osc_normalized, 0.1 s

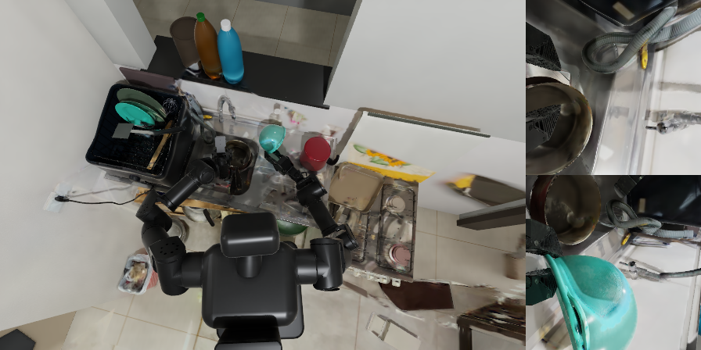R 563 -77 214, 74 57 -34, 66 -72 22, 12. L 579 160 204, 67 12 -74, 6 -99 -11, 44. Camera 20 -44 1450, 32 0 -95, -3 -100 -1

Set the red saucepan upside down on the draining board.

[-0.027, 0.002, 0.010, 0.106, 0.040, 0.001, 1.00, 0.016, 0.017, -0.060, -0.010, 0.009, 0.009, 0.06]
